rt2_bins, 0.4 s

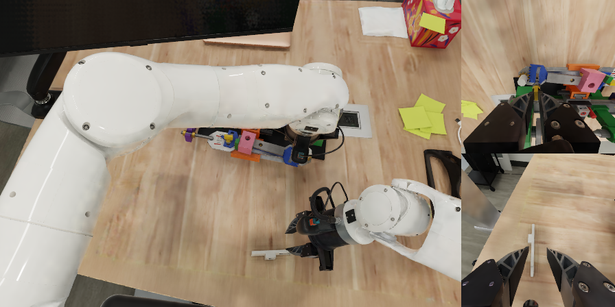R 260 -131 89, -7 52 -85, 99 16 2, 32. L 486 -123 151, 27 -4 -96, 9 100 -1, 6. Camera 81 -15 802, 47 6 -88, 13 -99 0

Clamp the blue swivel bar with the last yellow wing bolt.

0 123 125 124 124 128 131 152 128 128 128 128 128 128 255
